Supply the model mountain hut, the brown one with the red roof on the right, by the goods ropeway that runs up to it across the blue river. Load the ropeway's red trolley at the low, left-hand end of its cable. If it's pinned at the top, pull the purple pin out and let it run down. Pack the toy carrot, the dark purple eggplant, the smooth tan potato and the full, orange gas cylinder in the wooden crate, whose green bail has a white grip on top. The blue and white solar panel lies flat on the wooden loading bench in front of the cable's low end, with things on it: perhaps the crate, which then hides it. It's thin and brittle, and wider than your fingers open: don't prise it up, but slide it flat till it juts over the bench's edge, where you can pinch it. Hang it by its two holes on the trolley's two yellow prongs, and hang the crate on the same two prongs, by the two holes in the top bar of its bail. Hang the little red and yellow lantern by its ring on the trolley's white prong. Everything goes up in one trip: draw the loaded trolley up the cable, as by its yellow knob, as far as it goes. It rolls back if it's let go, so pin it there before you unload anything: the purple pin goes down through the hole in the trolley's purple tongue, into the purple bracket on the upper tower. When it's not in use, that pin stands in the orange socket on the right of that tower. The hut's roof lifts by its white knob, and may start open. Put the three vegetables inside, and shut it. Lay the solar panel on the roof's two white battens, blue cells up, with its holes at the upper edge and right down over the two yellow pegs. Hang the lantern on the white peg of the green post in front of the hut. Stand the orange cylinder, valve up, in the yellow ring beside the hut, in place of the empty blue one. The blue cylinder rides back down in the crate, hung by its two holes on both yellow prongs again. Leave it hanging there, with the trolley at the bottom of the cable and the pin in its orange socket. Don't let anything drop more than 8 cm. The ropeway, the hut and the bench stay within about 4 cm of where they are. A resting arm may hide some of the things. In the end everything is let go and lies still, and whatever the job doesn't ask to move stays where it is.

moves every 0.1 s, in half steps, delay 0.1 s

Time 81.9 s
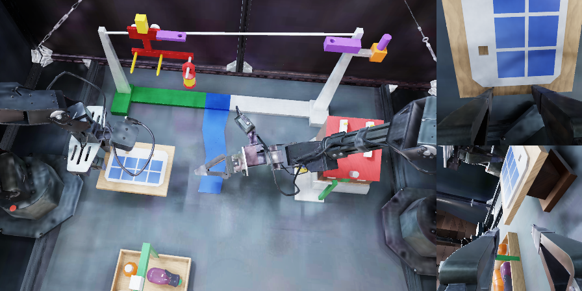C564 R489685329401513494510594533032 L437683334516599501493502400038

L492518490497500505500
L492514490495500504500
L491512489495500507500
L492512490497500505500
L492512490497500505500
L492512490495500504500
L492514490495500504500
L492514490497498505500
L491514492495498507500
L492514490494500505500
L490516490495500507500
L500500500500500500500
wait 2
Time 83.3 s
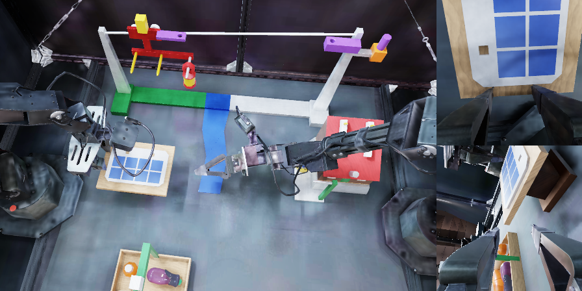C564 R489685329401513494510594533032 L437683335516599501492502400038

L499504497
L499504497
L499504497
L499504497
L499504497
L499504497
L499504497
L499504497
L499504497
L501504496
L499504497
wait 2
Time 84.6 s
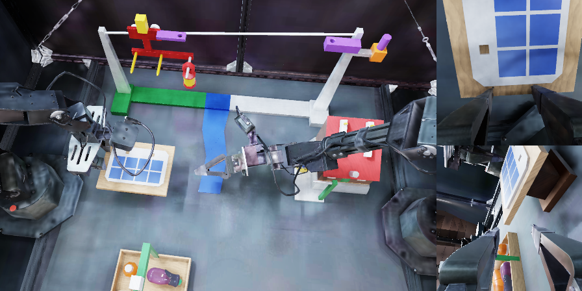C564 R489685329401513494510594533032 L437683335516599501493502400038

L498504499
L498504499
L498504499
L498504499
L498506499
L498506499
L498506499
L498504499
L497502498
hold
L497502498
L497504498
L497504498
L497504498
L497504498
L497504498
L500500500
L500500500
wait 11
L508496498
L516494499
L521492498
L527492497
L529494496
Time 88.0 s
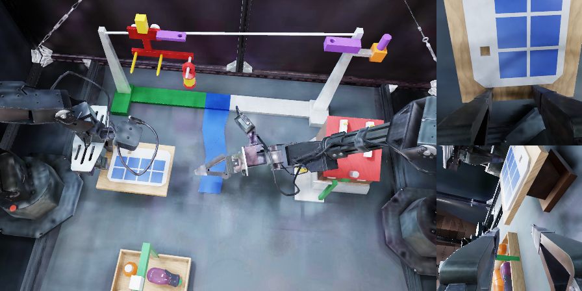C564 R489685329401513494510594533031 L439683335515599500493501400038

L531496497
L531498497
L531498497
L531498497
L531494497
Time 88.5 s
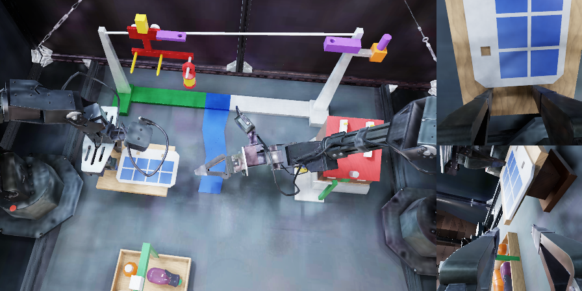C564 R489685329401513494510594533031 L444683334515599501493502400038

L529492496
L531490494
L522496496
L521498498
L521496498
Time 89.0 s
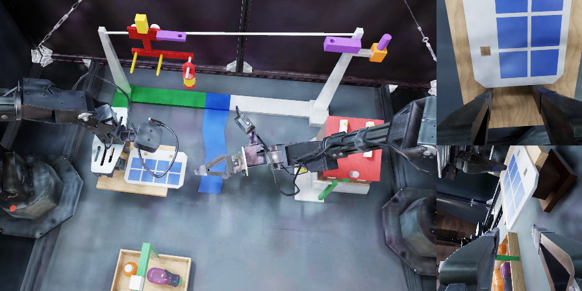C564 R489685329401513494510594533031 L448683334515599501493502400038

L522492496
L522490496
L522492496
L519494496
L516494499
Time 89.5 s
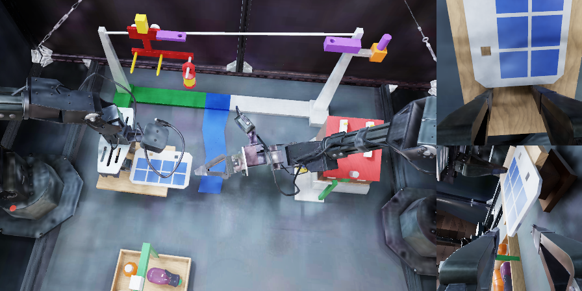C564 R489685329401513494510594533031 L451683334514599501493502400038

L511494498
L509494497
L507494497
L500500500500500500500
L500500500
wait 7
R496504502487502501500 L498480499
R493508503474504502500 L494462498
R489512505458506505500 L486428500
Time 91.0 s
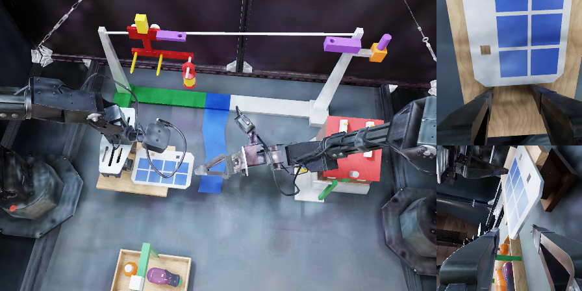C564 R488685329401512494510595529031 L451682334513599500493501400038

R485518507448506505500 L481402504
R476518503458504508500 L475392505
R470514501473502511500 L472394505
R465512498486500510500 L478414504
R465508498493500510500 L483434503
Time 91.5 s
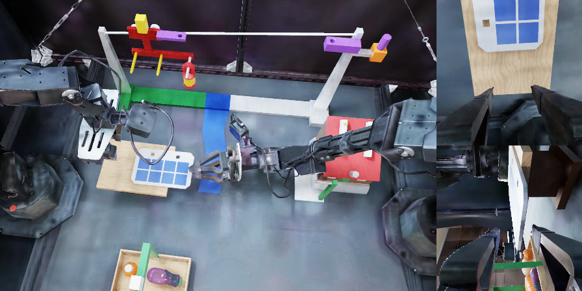C564 R484687329400504494504600501031 L446664333513599500493501400038

R478506500497500505500 L492460502
R490506500 L498476503
R496508502 L501486503
R498510503 L503488502
R499508502497502501494 L503488502
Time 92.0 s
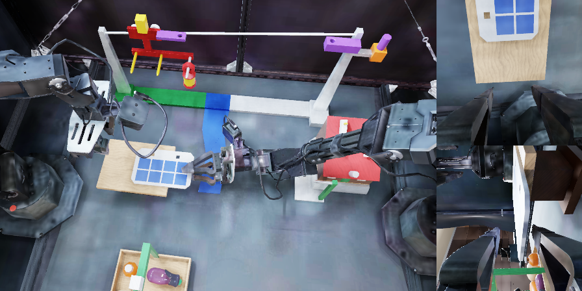C564 R481687328400501494501600499031 L445659334513599500493501400038

R499508502497502501494 L503488502
R499508502500500500488 L503488502
R499510502501500498488 L503488502
R499510502501500498488 L503488502
R501508503500500500490 L502490501
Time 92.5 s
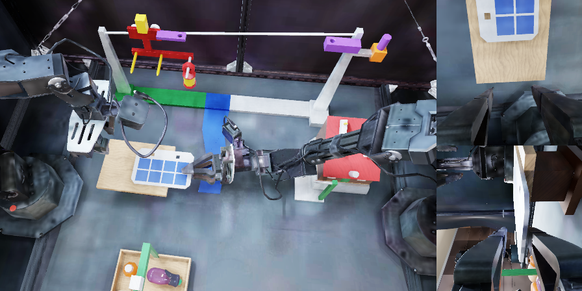C564 R481687329400500495500600498015 L445659334513599500493501400038

R501508503500500500492 L500494500
R501508503500500500494
R501508503501500498495
R501506503
R499506504
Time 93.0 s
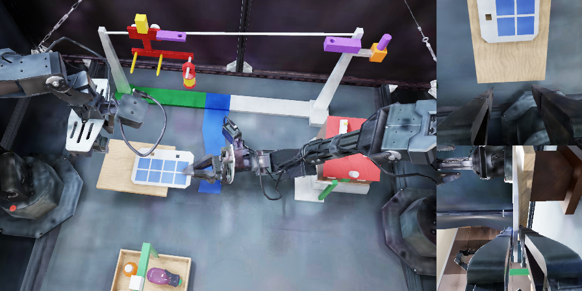C564 R481687328400500495500600498004 L445658334514599500493501400038

R499506504501500498504
R501506503
R499504504
R499504504
R499504504
R499504504
R499504504
R499504504
R499504504
R499504504
R502504504
R502504504
R502504501
R502504501
R502504501
R502504504
R502502504
R502504501
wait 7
R500482500 L507494505495496497500
R500464500 L514488507488492492500
R504432501 L523480513477484484500
R510406502 L529476515470480480500
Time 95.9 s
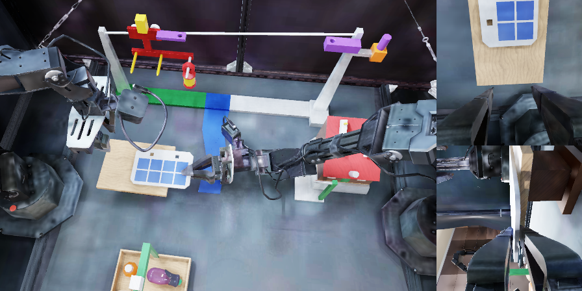C564 R480686328400502494502600499004 L446656334518598496495497400038

R526392508526500501500 L533472516460474470500
R541390514550500498500 L536468515453472463500
R555394519576500496500 L540464516447470451500
R561398520588500495500 L542462517444468444500
R559408517582500494500 L541464514442466436495
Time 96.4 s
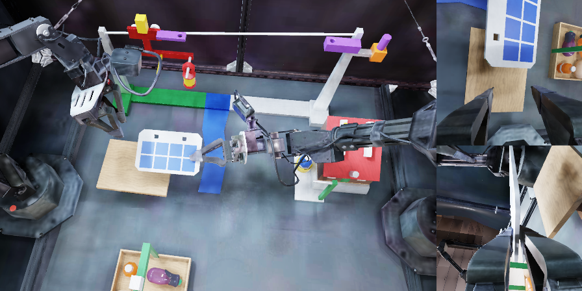C564 R487666330400506494504595532004 L453650339547584473509465407038

R557416515572500494500 L544464514441466430495
R546436510548500497500 L543464515449470433494
R536450511531500497500 L542462517456476440500
R522472508516500499500 L535468512469484454500
R511484505 L529474511478490465500
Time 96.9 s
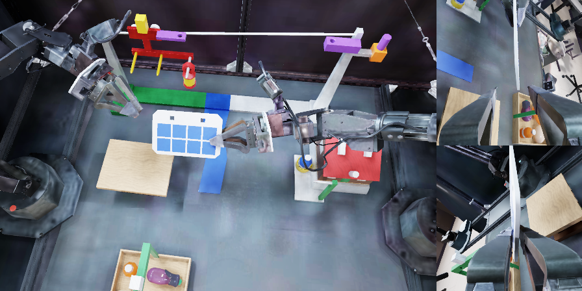C564 R496651332401512497506573568004 L460644343582545465504434425031

R505492503 L517484504486496481500
R503492502 L506494502491498492500
R503492502
R503492502 L498502496
R503492502 L498502496
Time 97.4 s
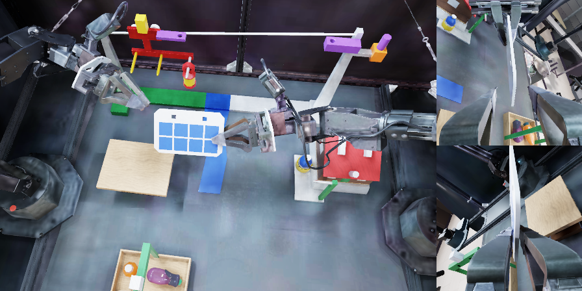C564 R497650333401512497506570571004 L464641344589530466497428431031

R503492502 L498504499
R503492502
R501494503 L498504499
R501496503 L497502498
L498504499
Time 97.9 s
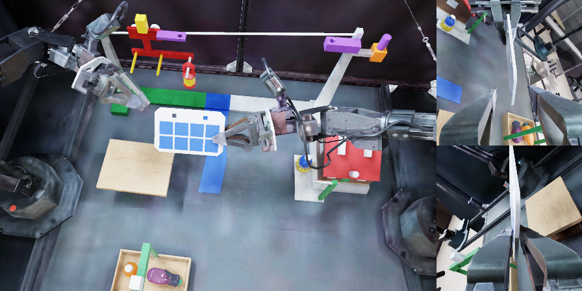C564 R498649333401512497506571571004 L464641344589529465497428431031

L498502499
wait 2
L507506490501498498500
L513512482501496498500
L523514477504496498500
L529514469
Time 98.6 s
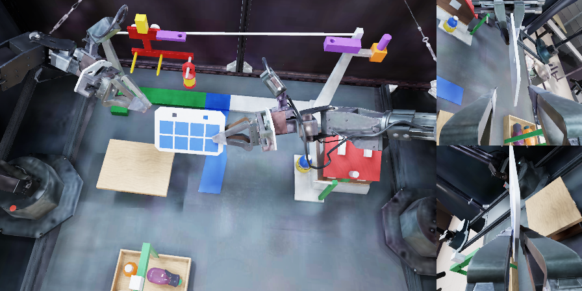C564 R498649333401512497507571570004 L465643344590529468499428431031

L534512472
L534512475
L530512482
L527510485
L517506490
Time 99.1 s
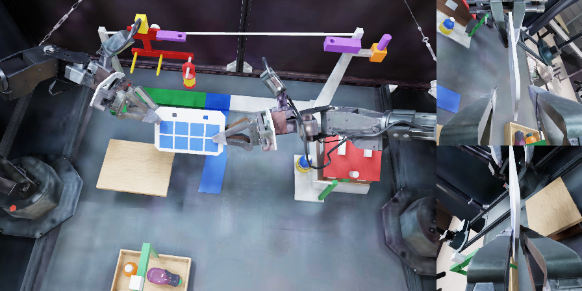C564 R498649333401512497507571570004 L472645339590529469498429430031

L507504493
L502502497
hold
L501502496500500500493
L501502496500500500493
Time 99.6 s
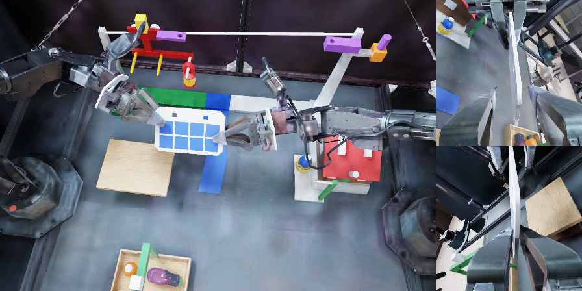C564 R498649333401512497507571570004 L473646339590529469499429430029

L499500497500500500486
L501500496502500501486
L501500496502500501488
L499498494500502500491
L499500494500502500493
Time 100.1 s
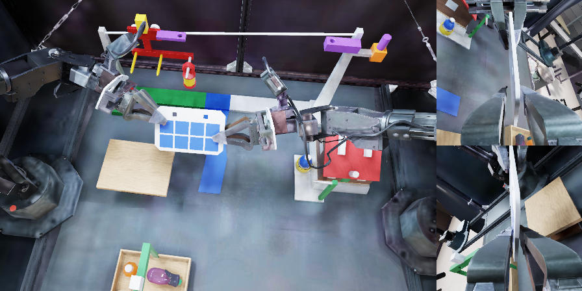C564 R498649334401512498507571570004 L473646339591529469499429430007

L498502496
L499502494
L499502494
L499502494
L498502496
L498502496
L498502496
L498502496
L498502496
L498502496
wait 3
R500500500500500500522
R500500500500500500522
R501500503500502500514
L502496501
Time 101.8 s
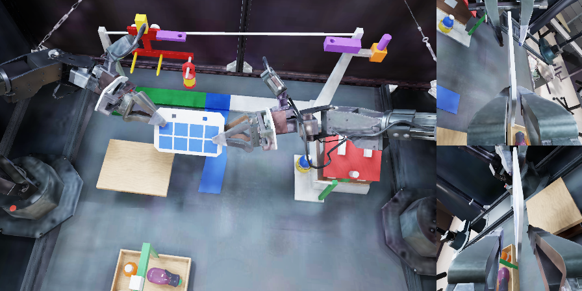C564 R498649333401511497506571570024 L473647338590530468499429430003

L503494502
L502496501
R501504498 L502496501
R519500501 L502496501
R538498502 L502496501
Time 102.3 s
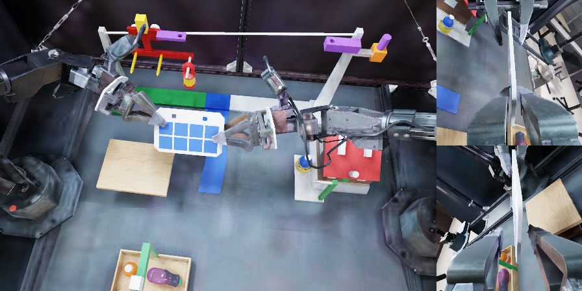C564 R498648333401511498507571570024 L473647338590530468499429430003

R556492500499502497500 L502496501
R567488505501508496500 L502496501
R540482501510522490500 L491504513506496499498
R512480494517532483500 L478512524511494498498
R492492487515532481500 L458524544527492497498
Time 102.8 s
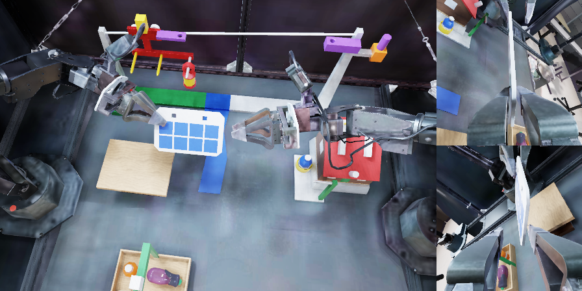C564 R507642333401513506513567573024 L472647339591529469498430428003

R486498488513528485500 L443534558539492496498
R486498500508524488500 L428544572562498494498
R488500504501520491500 L418550580577504495498
R491502503497514493500 L413554581574508498498
R492502502496512495500 L414554579566508500498
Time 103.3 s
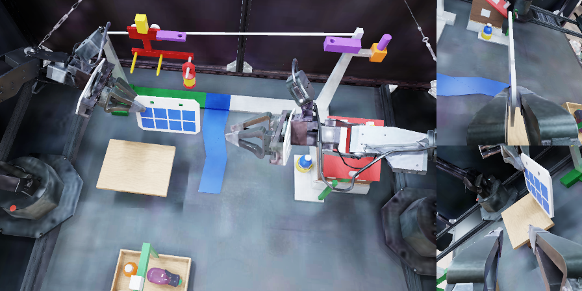C564 R506640331405520525532555577024 L461652350593533483496463407003

R492504502498512496500 L429548570542502502498
R490504500497512498500 L442538562523494502498
R489506502497512498500 L464526553508494503498
R488508504498512496500 L477516550
R485510504499516494500 L491506545
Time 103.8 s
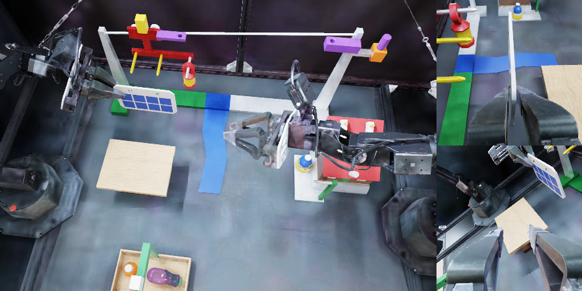C564 R505638332408521533539551577024 L446661366592538494495497400003

R483512503500520493500 L495502543
R475514505508530488500 L497498529
R468514507514540483500 L497498518
R460516512523552477500 L499498509
R456516514528560473500 L498498506
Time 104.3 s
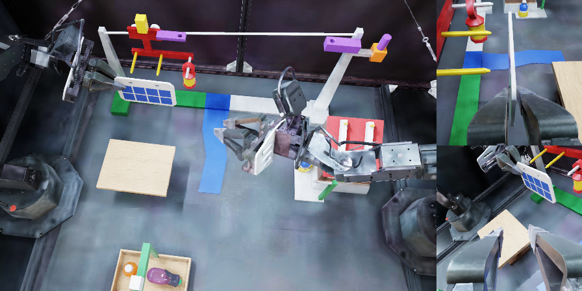C564 R502637333416522550555542573024 L446662371592538494495497400003

R455518515531562473500 L498498506
R454518514531558476500 L498498506
R454514517529552479500 L498498506
R456512518528546481500 L498498506
R460508516523536484500 L497496508
